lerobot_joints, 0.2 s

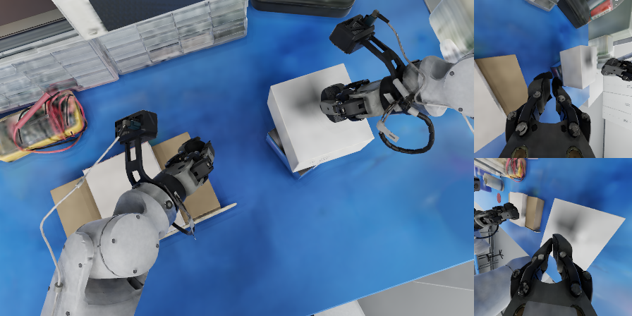R joints -122 44 95 -110 51 -20 15, 412 -208 193, 30 63 -71, 34 -77 -54, 0. L joints 73 -71 -58 -116 32 34 -52, 409 -5 159, 50 -62 -60, -15 -75 65, 0. Camera 230 0 887, 20 -6 -98, -30 -95 0
{"right_j1.pos": -121.6, "right_j2.pos": 43.7, "right_j3.pos": 95.0, "right_j4.pos": -110.3, "right_j5.pos": 50.8, "right_j6.pos": -19.6, "right_j7.pos": 14.9, "right_grip.pos": 0, "left_j1.pos": 72.7, "left_j2.pos": -71.4, "left_j3.pos": -58.2, "left_j4.pos": -116.0, "left_j5.pos": 31.7, "left_j6.pos": 33.8, "left_j7.pos": -51.5, "left_grip.pos": 0}

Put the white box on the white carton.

{"right_j1.pos": -117.3, "right_j2.pos": 39.1, "right_j3.pos": 90.4, "right_j4.pos": -110.0, "right_j5.pos": 46.2, "right_j6.pos": -20.6, "right_j7.pos": 14.9, "right_grip.pos": 0, "left_j1.pos": 68.8, "left_j2.pos": -73.8, "left_j3.pos": -54.2, "left_j4.pos": -113.2, "left_j5.pos": 33.6, "left_j6.pos": 33.1, "left_j7.pos": -52.1, "left_grip.pos": 0}
